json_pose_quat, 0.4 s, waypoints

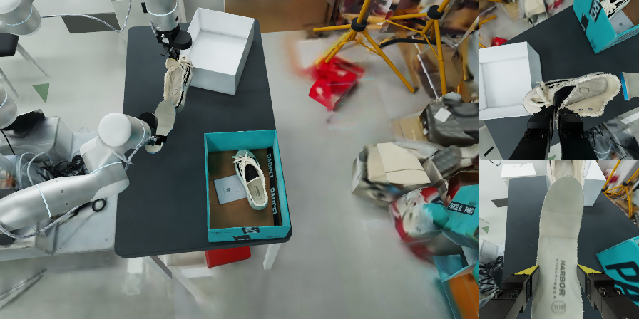R 665 -182 175, 12 44 -89, 97 -25 0, 56. L 754 107 301, 3 5 -100, -44 -90 -5, 7. Camera 937 -920 1392, 3 46 -89, 100 -7 0
{"right": {"position": [0.665, -0.182, 0.175], "rotation": [0.143, -0.769, -0.594, -0.188], "gripper": 0.056}, "left": {"position": [0.754, 0.107, 0.301], "rotation": [0.026, -0.974, 0.224, -0.008], "gripper": 0.007}}

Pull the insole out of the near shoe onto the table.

{"right": {"position": [0.665, -0.182, 0.176], "rotation": [0.142, -0.770, -0.594, -0.188], "gripper": 0.017}, "left": {"position": [0.824, 0.151, 0.306], "rotation": [0.019, -0.971, 0.237, -0.013], "gripper": 0.000}}
